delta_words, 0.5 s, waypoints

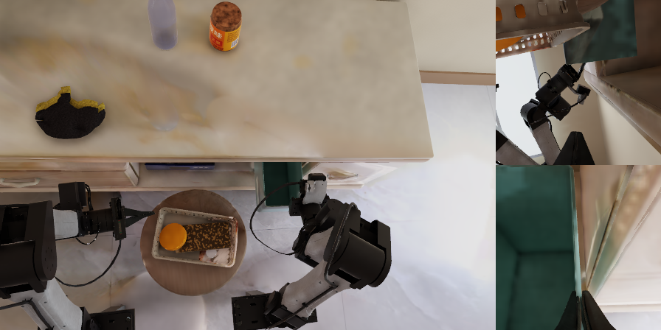R 299 986 219, -3 53 85, 100 -4 6, 3. L -116 961 123, 95 23 20, -17 -16 97, 0. Camera 1211, 14 96 26, 99 -14 0

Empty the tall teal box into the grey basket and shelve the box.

R left 10 down 38 away 18 cw 2 tipleft 3 close 3 L right 0 tipaway 1
